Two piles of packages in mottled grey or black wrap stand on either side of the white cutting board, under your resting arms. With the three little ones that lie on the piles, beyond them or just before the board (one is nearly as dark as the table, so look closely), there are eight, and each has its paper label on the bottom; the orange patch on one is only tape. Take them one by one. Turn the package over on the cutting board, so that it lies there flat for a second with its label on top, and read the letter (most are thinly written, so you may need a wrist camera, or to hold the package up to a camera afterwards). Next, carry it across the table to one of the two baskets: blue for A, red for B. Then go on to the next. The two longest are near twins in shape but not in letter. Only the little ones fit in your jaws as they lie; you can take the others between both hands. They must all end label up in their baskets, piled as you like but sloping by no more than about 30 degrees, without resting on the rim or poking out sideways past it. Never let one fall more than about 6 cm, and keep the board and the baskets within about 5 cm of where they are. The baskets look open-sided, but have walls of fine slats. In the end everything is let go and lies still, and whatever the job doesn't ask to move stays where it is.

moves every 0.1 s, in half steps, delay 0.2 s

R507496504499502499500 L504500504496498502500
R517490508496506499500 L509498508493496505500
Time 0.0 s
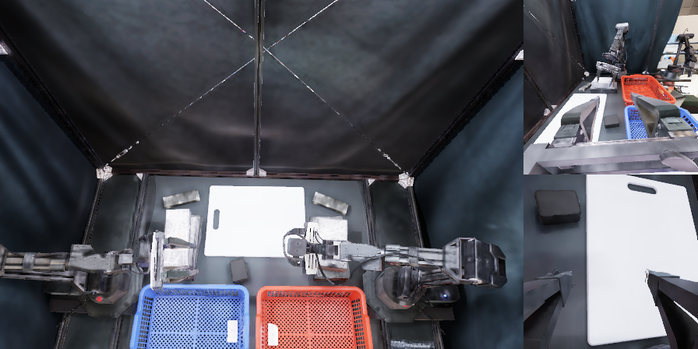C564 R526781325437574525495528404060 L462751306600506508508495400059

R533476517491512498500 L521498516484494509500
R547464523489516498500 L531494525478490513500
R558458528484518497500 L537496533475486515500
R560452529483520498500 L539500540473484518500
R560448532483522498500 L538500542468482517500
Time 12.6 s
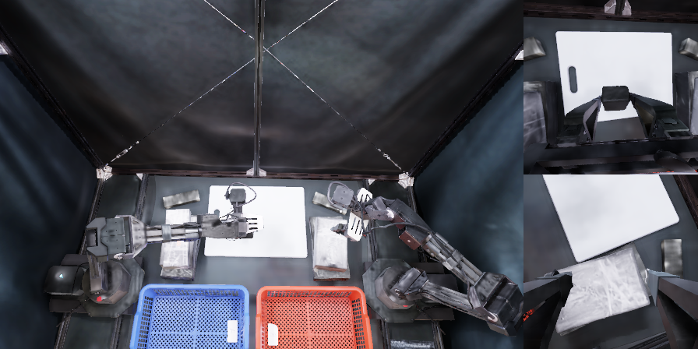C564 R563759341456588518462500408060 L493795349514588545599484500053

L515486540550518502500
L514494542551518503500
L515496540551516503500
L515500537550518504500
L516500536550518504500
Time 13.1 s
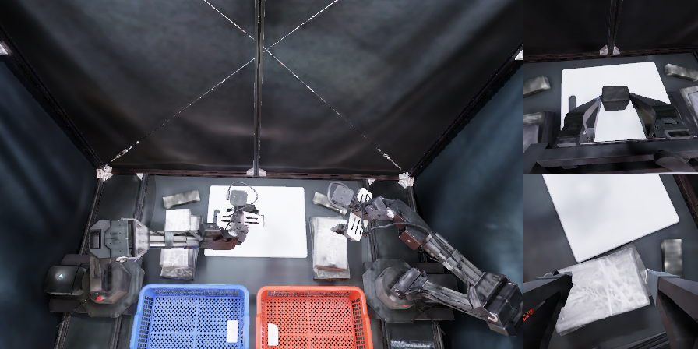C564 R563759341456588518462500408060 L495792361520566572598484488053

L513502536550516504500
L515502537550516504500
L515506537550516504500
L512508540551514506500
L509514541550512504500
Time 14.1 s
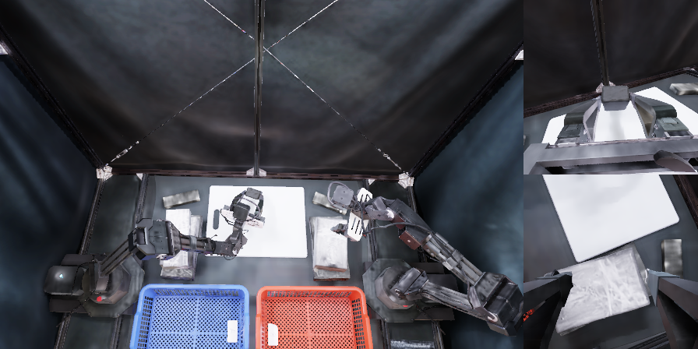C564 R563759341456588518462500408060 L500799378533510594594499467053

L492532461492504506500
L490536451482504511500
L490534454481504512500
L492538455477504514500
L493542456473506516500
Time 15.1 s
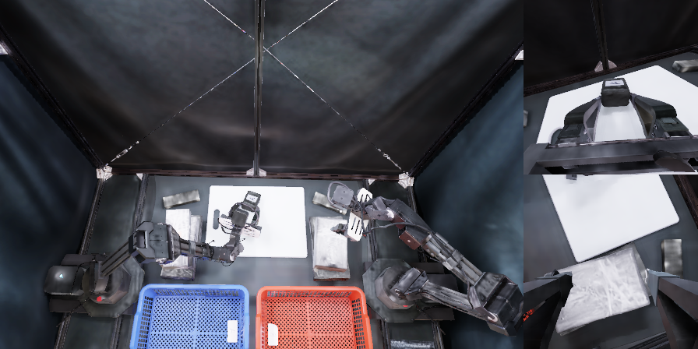C564 R563759341456588518462500408060 L496810371532529590594500467053

L495510479479504508500
L495506482474502511500
L495506482467502513500
L497500489471502511500
L500498492478502507500
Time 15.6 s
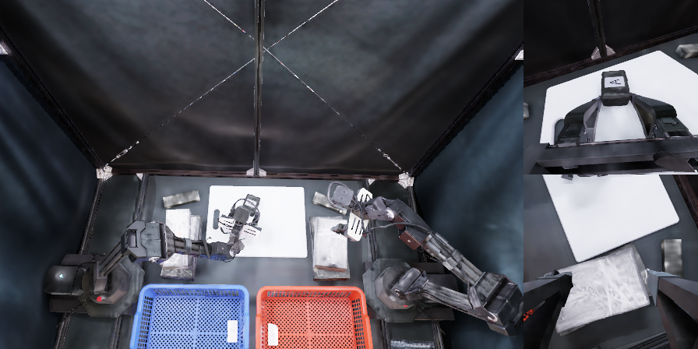C564 R563759341456588518462500408060 L496813367529547583594501466053

L500500492488502505514
L500498492493502502507
L503494494497502500505
L504496493
L505496494
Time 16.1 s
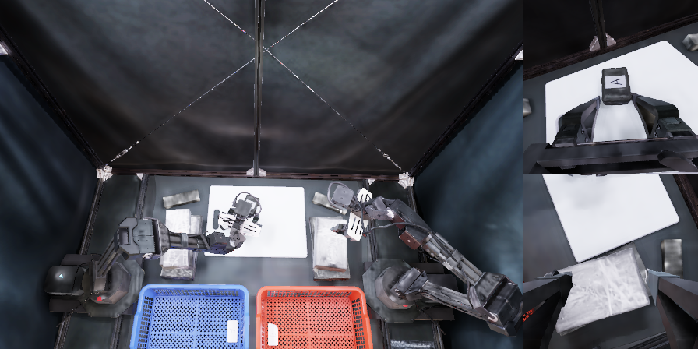C564 R563759341456588518462500408060 L495814367526559576594501467058

L505492494
L504496496
L501496496
L501496496
L503496497
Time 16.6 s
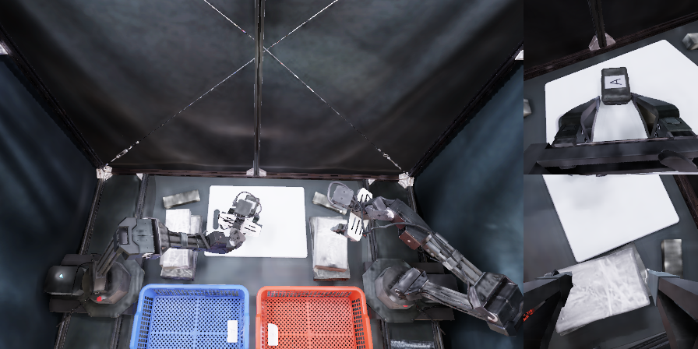C564 R563759341456588518462500408060 L495814367527560576594501466058

L503496497
hold
hold
L500496500
L497496503
hold
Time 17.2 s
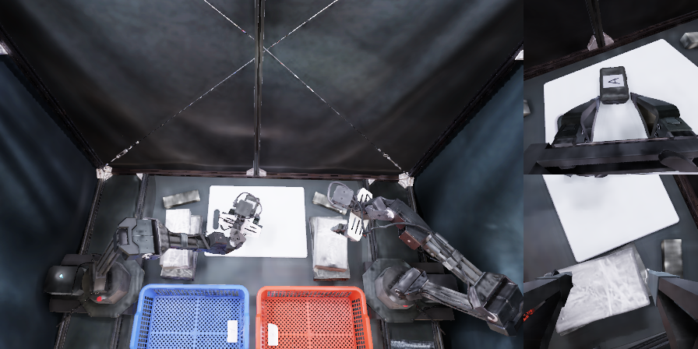C564 R563759341456588518462500408060 L495813366527560575594501465058

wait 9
L500498500496500502500
L501494499490500505500
L503490500479500508500
L503488503471498509500
L504486504464496508500
L503490505458494508500
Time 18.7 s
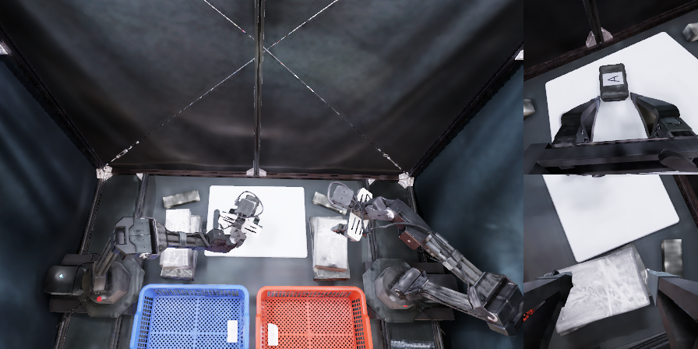C564 R563759341456588518462500408060 L495813365525567570593504463058

L507494501455494508500
L508494500456494507500
L508494500455494508500
L506500500455494511500
L507510498455494511500
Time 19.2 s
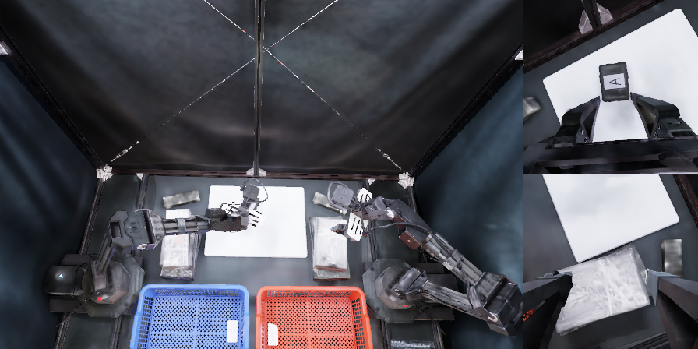C564 R563759341456588518462500408060 L494812364515587547593504463058

L506512500455496511500
L506512500457496512500
L506510500458496511500
L507508501465498509500
L509508502473498506500
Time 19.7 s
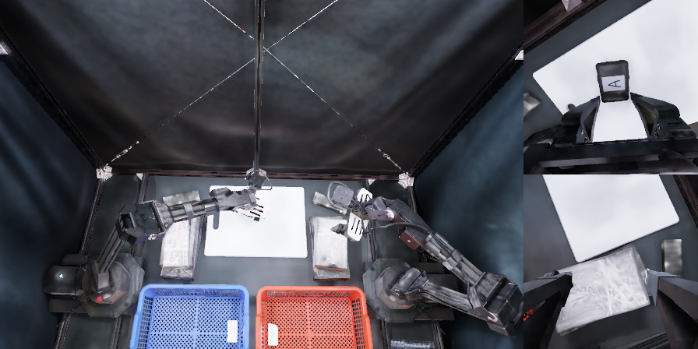C564 R563759341456588518462500408060 L494812363504598517593502463058

L507508501485498502500
L507506504493498499500
L507504504497500497460
L509504505499500499460
L509504505500500497460
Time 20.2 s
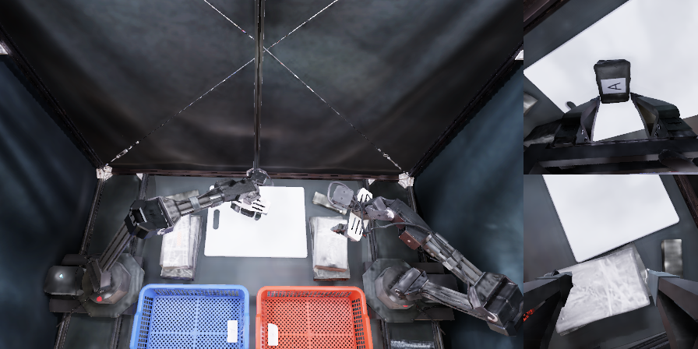C564 R563759341456588518462500408060 L494812363499600503593502464055

L509504505500500497460
L506504505500500497460
L503494503
L501486501
L500464492500504500490
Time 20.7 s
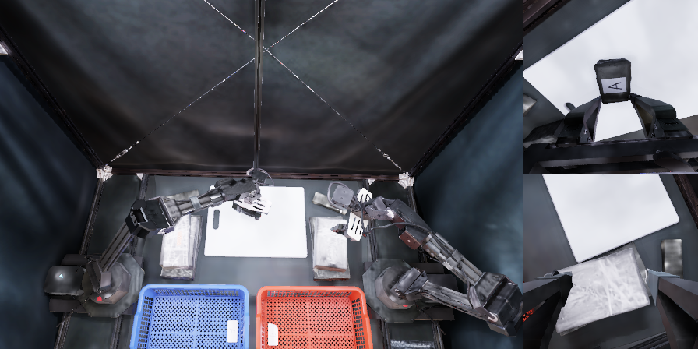C564 R563759341456588518462500408060 L495812363500600502593501464052

L496448480500508500490
L497430462501512499490
L497420446501516496490
L493428427501522496490
L493436418501524499490
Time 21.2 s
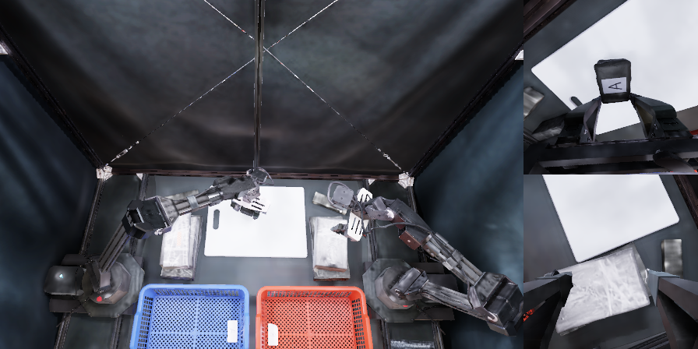C564 R563759341456588518462500408060 L493806361499600501592502461052

L490442416501524499490
L487444416501524499490
L486448417501524499490
L484450416501524499490
L485452414501526499490
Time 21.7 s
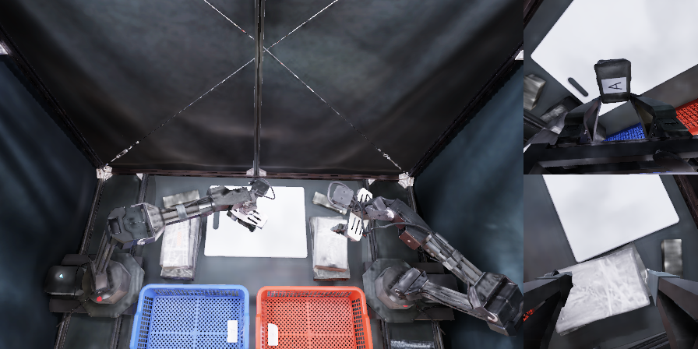C564 R563759341456588518462500408060 L491795346500600502585501447052

L484456413501526499490
L482462412500526500490
L483464415500526500490
L480466412500526500490
L480468412500526500490
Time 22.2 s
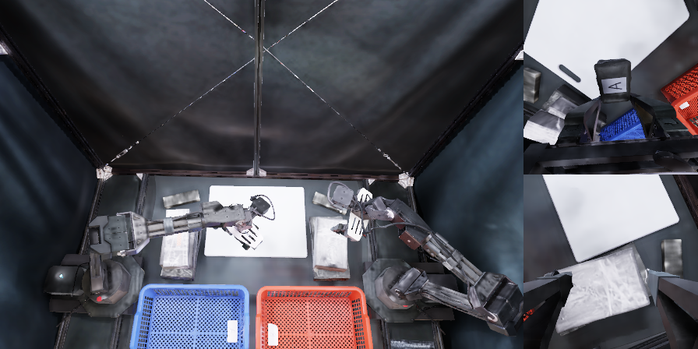C564 R563759341456588518462500408060 L488787329501600502574501433052

L480470412500526500490
L480474412500526500490
L480480409500526500490
L480480409500528500490
L478484408500528500490
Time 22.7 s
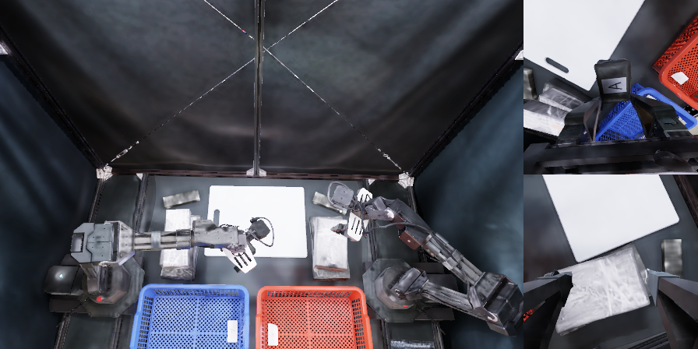C564 R563759341456588518462500408060 L485782312501600501560500420052

L475486411500528500490
L478488411500528500490
L475492411500528500490
L477496409500528500490
L475498411500526500490
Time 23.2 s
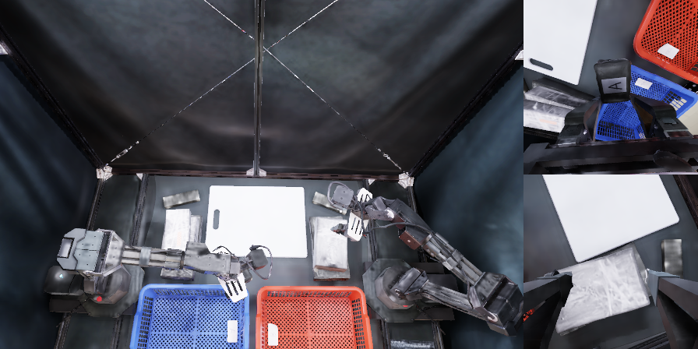C564 R563759341456588518462500408060 L481779294502600501544500410052

L477502409500528500490
L477504412500526500490
L477508415500526500490
L477512412500526500490
L477518412500528500490
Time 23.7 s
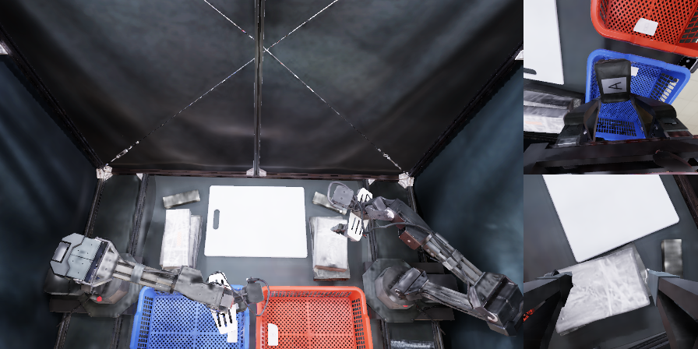C564 R563759341456588518462500408060 L477779276502600501526500403052

L477526415501526501490
L477538420500526503490
L479544427502522504490
L481560443502518504490
L485570460503512503490
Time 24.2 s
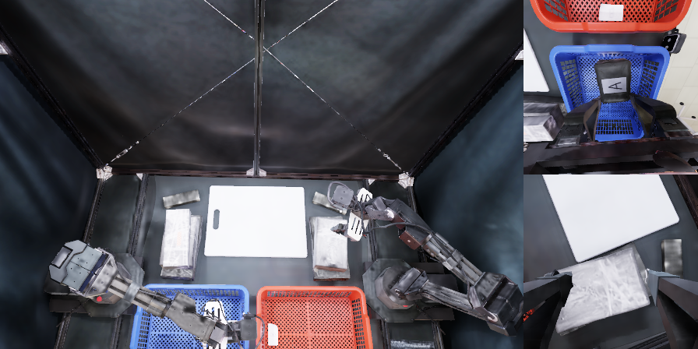C564 R563759341456588518462500408060 L474782259503600500508499400052

L487580478501508501490
L490586491
L490564496
L491556498
L491554498
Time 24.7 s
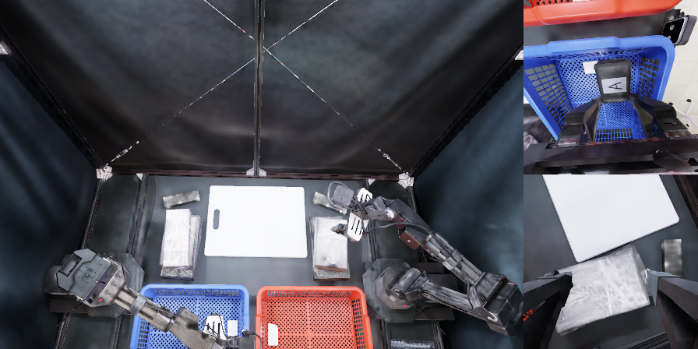C564 R563759341456588518462500408060 L473796252503600499501499400052

L490556499
L490540499
L487536499
L489534498
L490534499
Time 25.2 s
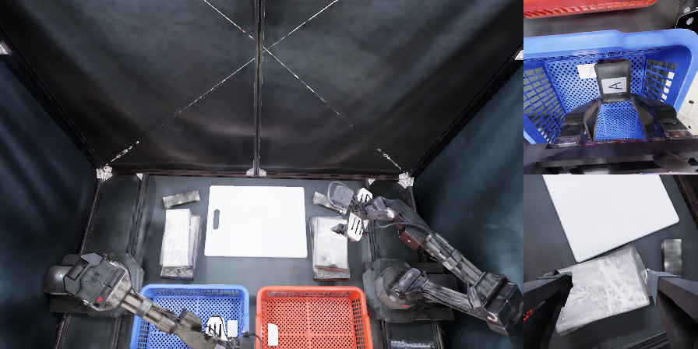C564 R563759341456588518462500408060 L473805252503600499501499400052

L489530501
L487528499
L490522499
L489522501
L487526499
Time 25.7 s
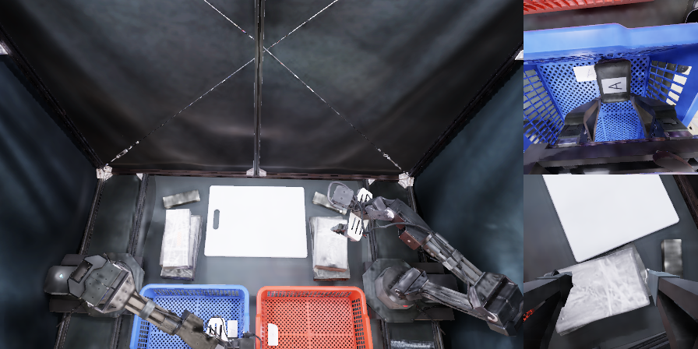C564 R563759341456588518462500408060 L473809252503600499501499400052

L489522501
L487516499
L487512499
L490508499
L490510499
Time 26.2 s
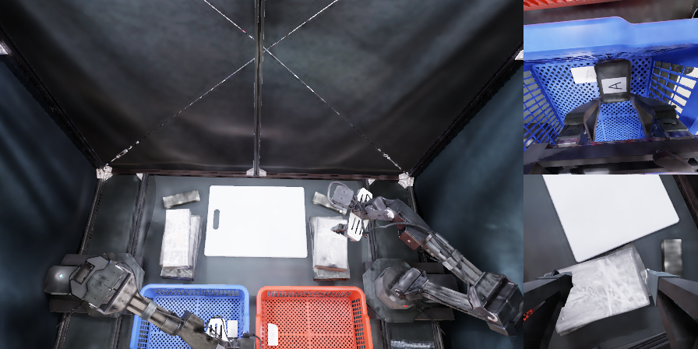C564 R563759341456588518462500408060 L473811253503600500501500400052

L490508499
L490508499
L491506498
L494502497
hold
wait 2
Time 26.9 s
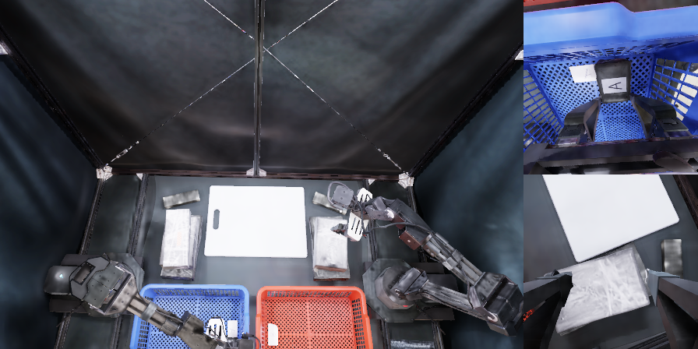C564 R563759341456588518462500408060 L472812253503600500500500400052

L497502500
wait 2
L499502499500500500514
L497500497500500500508
L500500497500500500507
L504498501
L506498505
L507496504
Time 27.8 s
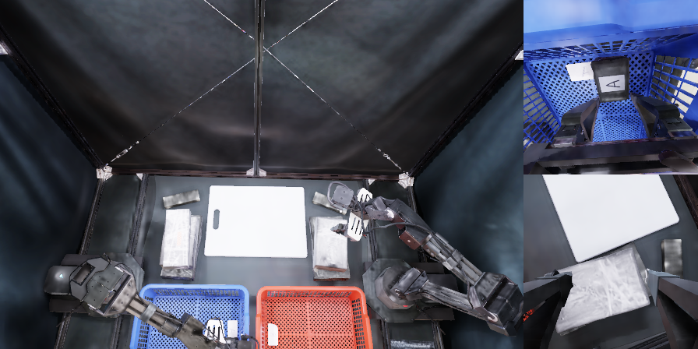C564 R563759341456588518462500408060 L471813252502600501500501400059

L506498503
L506486503
L503476503
L507444501
L510412498
L511386502
L513378509
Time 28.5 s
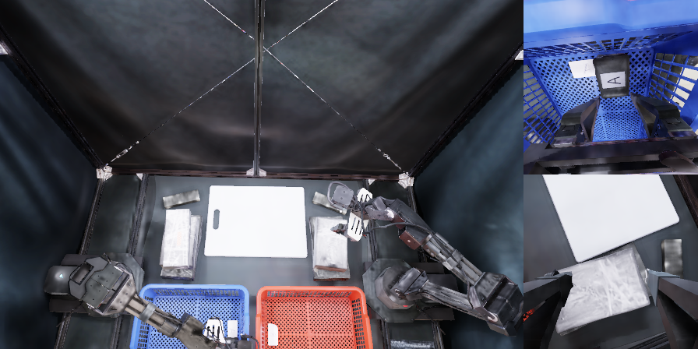C564 R563759341456588518462500408060 L470809252500600502500502400059

L520398529
L527420545500496497500
L533446562
L538462572
L538470577500496497500
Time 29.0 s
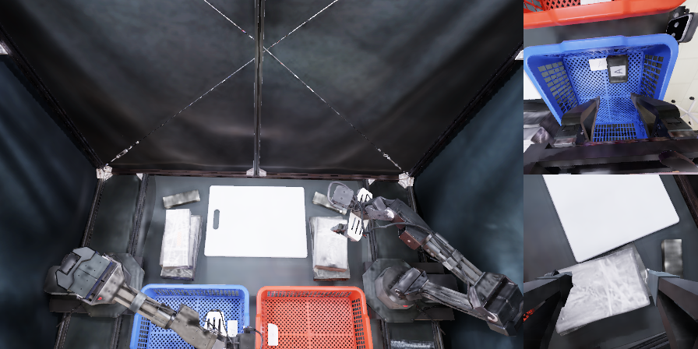C564 R563759341456588518462500408060 L473791257500600502501502400059

L534476582
L531480582501496499500
L529482582
L524486584501496499500
L522488584501494499500
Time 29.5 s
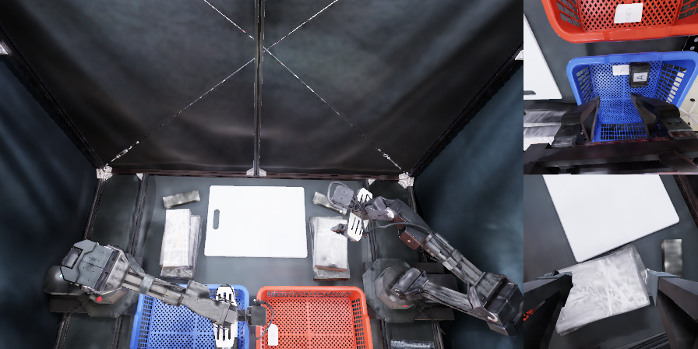C564 R563759341456588518462500408060 L479787273499600502503502400059

L519492584
L517494585503496500500
L513494587
L509498586501496501500
L505500588
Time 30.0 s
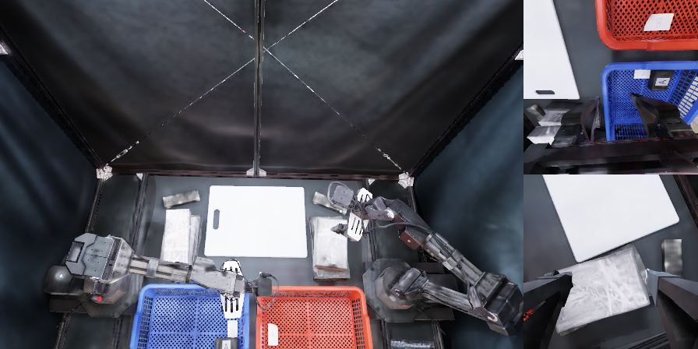C564 R563759341456588518462500408060 L483786291499600503506503400059

L503500586501496501500
L500500586
L498504587501496501500
L493506585
L492506587501496501500
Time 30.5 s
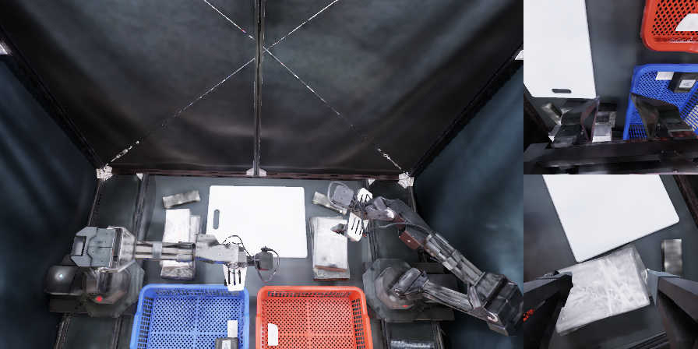C564 R563759341456588518462500408060 L483787308497600504509504400059

L488506586
L483508584501496501500
L480508585
L476512581500496503500
L470514581
